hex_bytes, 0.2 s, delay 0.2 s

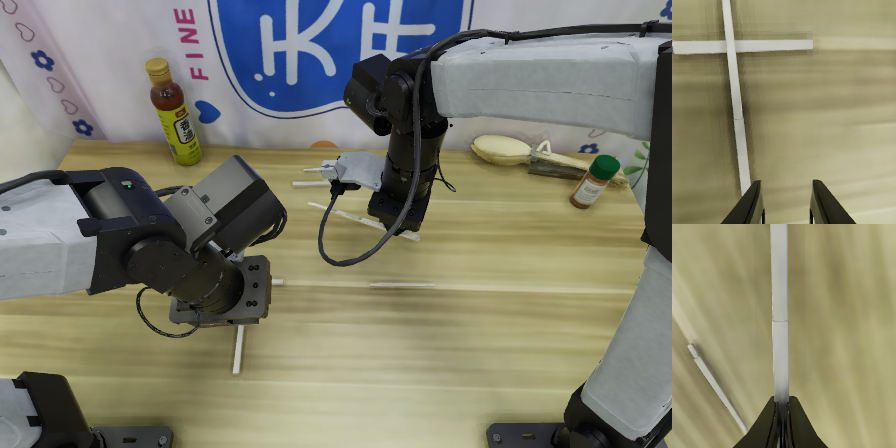R 90 487 364, -2 100 2, 34 -2 94, 5. L -98 487 236, 19 96 21, 98 -19 -1, 24. Camera 555, 2 80 60, 100 -2 0

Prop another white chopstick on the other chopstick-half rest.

5E76F48137DE7F5C10FFFA5A7B88318497C2AD6C1A
